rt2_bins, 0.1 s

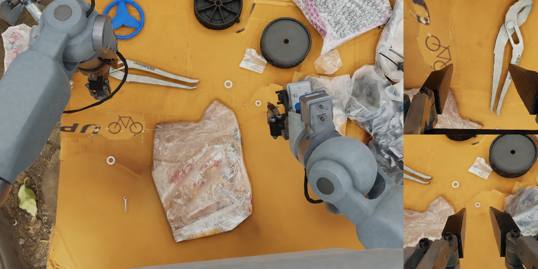R 343 -138 168, 54 13 -83, 13 -99 -7, 27. L 438 180 99, -1 -6 -100, 97 -24 0, 61. Camera 120 28 1193, 17 -2 -99, -10 -99 0

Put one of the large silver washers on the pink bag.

0 138 138 115 125 145 128 189 115 137 133 131 128 127 100
